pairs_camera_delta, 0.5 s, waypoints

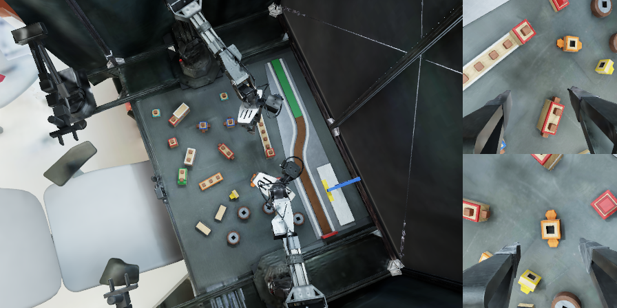R 130 90 1211, -8 -30 95, 81 53 23, 49. L 87 -99 1200, 30 61 74, -33 79 -52, 50. Camera 1349, 1 -20 -98

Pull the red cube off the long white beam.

R: position x=+2 y=-24 z=+1 rotation rx=-5.9 ry=-11.5 rz=+40.2 grip=-1 | L: position x=+21 y=-2 z=-4 rotation rx=-4.4 ry=-25.1 rz=-29.8 grip=-1
